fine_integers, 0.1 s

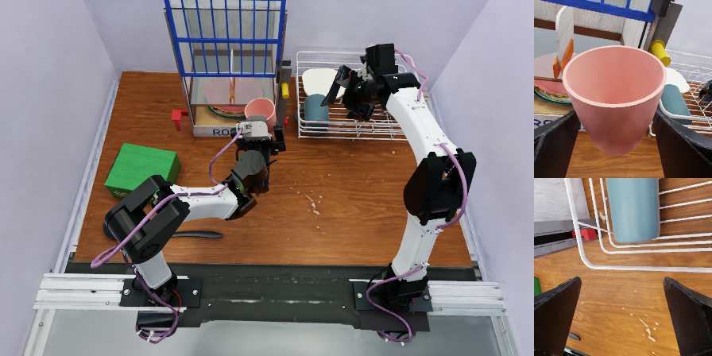R 485 -159 187, 57 30 -76, -11 -89 -44, 85. L 388 55 219, 99 -1 12, -3 -98 18, 71. Camera -168 68 934, 49 -3 -87, 1 -100 5
48530,-15877,18696,-26019,3378,-7854,8522,38849,5453,21858,19824,1732,22350,7142

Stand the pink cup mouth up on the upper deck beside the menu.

50427,-15333,15321,-27423,1055,-8196,8560,42779,7676,21007,20973,-300,23342,3062
